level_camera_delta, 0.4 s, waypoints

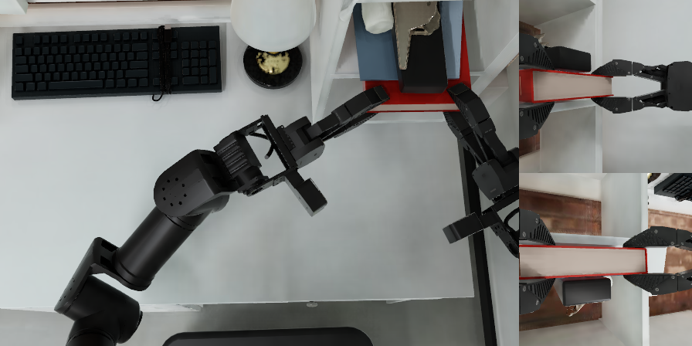R 316 912 364, -45 0 89, -1 -100 0, 37. L 192 913 358, 86 -1 51, 1 100 1, 38. Camera 1198, 0 97 25, 100 0 0

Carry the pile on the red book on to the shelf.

R500506526502500500463 L501508526500500501462
